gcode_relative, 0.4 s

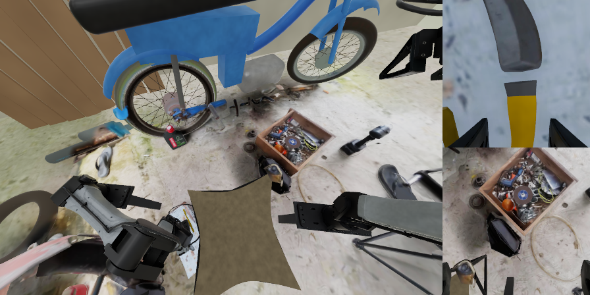R 272 -450 751, 48 -1 -88, -3 -100 0, 98. L -118 163 80, -15 -9 -99, -52 85 0, 46. Camera -43 -76 937, 49 9 -87, 10 -99 -5

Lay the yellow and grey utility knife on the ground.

T2 G91 G1 X-2.6 Y-6.2 Z2.2 A-0.3 B-0.1 C0.0 S36.8
